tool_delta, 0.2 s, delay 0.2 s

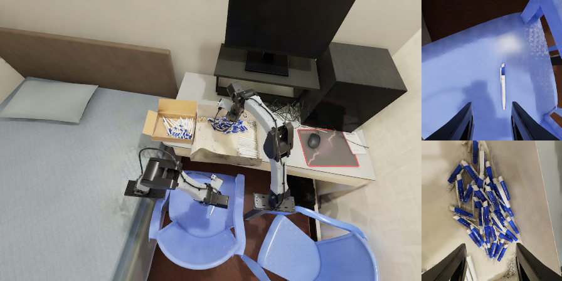R 134 811 605, -12 95 28, 44 -20 88, 49. L 28 999 226, 17 91 37, 90 1 -43, 39. Camera 1210, 2 87 48, 100 -2 0

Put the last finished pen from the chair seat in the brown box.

R501502477499503499501 L461513545496502496501
